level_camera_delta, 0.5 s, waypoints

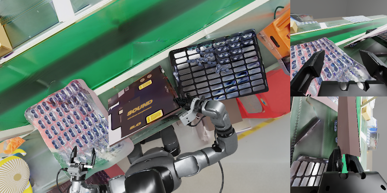R 108 778 -14, -74 65 16, -44 -65 62, 10. L -307 829 -238, 8 24 97, 100 -4 -7, 80. Camera 1032, -3 100 1, 100 3 0

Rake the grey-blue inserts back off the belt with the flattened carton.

R528485466497498499490 L500500500
